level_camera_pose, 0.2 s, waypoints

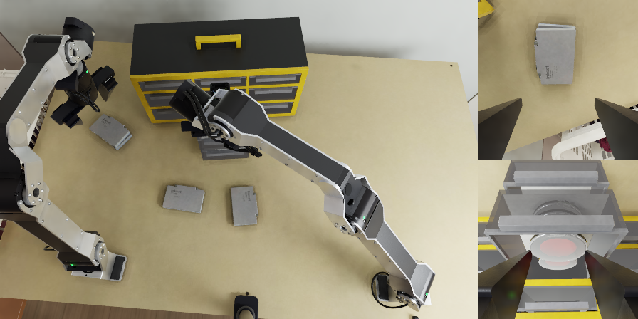R -37 641 370, -5 85 53, -100 -1 -7, 59. L -355 665 419, -21 97 14, -58 -1 -82, 77. Camera 794, 0 92 40, 100 0 0
R491660342495585553400499493059 L411666355479597514442499418077

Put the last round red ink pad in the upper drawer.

R491663343496587550400499494053 L411666355479597514442499418078
